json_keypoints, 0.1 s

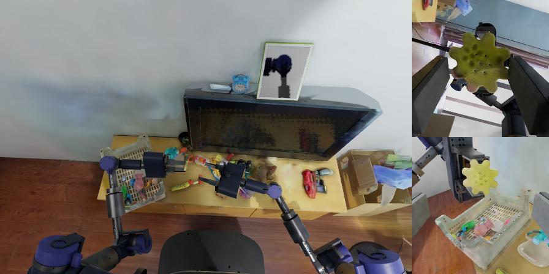R 432 51 391, 28 95 -11, 91 -30 -27, 75. L 456 152 384, 2 -100 -6, 26 -5 96, 43. Camera 56 34 1436, 47 2 -88, 4 -100 0
{"right": {"points": [398.3, -63.3, 403.8, 388.9, 65.4, 403.6, 475.7, 36.6, 377.7]}, "left": {"points": [452.9, 272.2, 390.6, 463.7, 150.9, 414.5, 447.3, 154.0, 353.4]}}

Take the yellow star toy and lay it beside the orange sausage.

{"right": {"points": [401.6, -47.2, 410.7, 388.6, 81.0, 415.9, 476.7, 55.9, 392.2]}, "left": {"points": [447.5, 255.5, 392.8, 454.9, 135.7, 421.6, 440.5, 135.2, 366.2]}}
